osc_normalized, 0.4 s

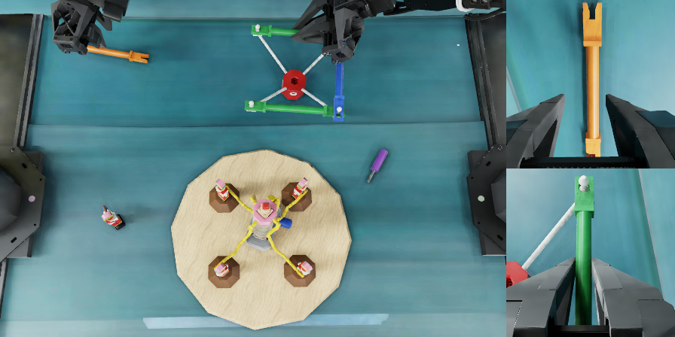R 298 -74 78, 6 77 -64, 100 -8 -1, 11. L 305 276 61, -2 -20 -98, -98 20 -2, 32. Camera -160 12 775, 28 -1 -96, 0 -100 1

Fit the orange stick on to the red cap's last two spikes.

[-0.012, 0.000, -0.001, 0.000, 0.000, 0.000, 0.94, -0.004, -0.003, -0.007, 0.000, 0.000, 0.000, 0.07]
